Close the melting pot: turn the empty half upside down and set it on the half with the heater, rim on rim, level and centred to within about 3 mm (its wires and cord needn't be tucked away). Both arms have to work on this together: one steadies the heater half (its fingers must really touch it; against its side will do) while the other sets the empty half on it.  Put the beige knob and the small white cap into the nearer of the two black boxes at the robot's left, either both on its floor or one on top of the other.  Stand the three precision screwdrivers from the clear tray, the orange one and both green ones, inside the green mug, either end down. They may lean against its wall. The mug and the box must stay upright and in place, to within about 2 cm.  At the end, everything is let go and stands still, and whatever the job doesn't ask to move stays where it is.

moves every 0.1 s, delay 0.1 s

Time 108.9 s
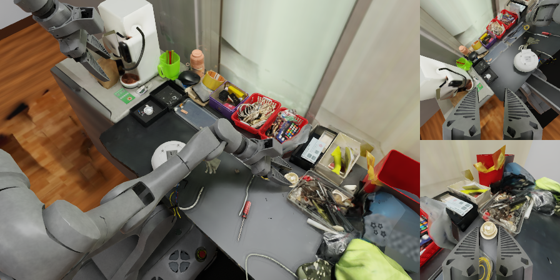C557 R568733365576564490488499401052e438666321 L417657422525594523509521403074e323549404

R504504502
R504504502
R504504502
R503502501
R501501502
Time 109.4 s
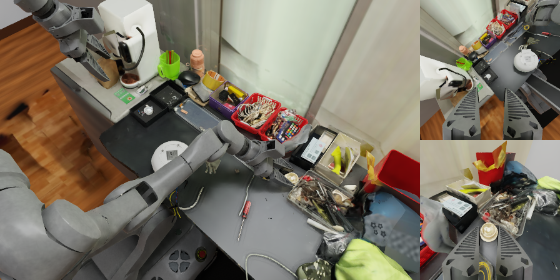C557 R570735365576564490488499401052e440665321 L417657422525594523509521403074e323549404

hold
hold
R500500501501500500495
R500500501501500500495
R500501501500501500491
R499501500500500500491
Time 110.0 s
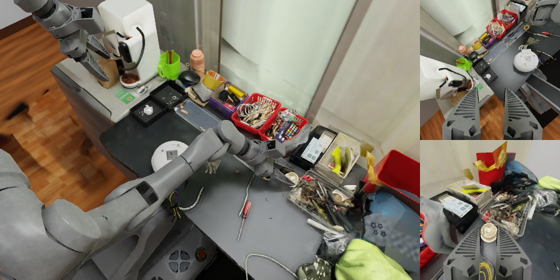C557 R570734366576564490487500401046e440665321 L417657422525594523509521403074e323549404

R499501500500500500491
R499501500500500500495
R499501500500500500495
R499500500500500500495
R499500500500500500506
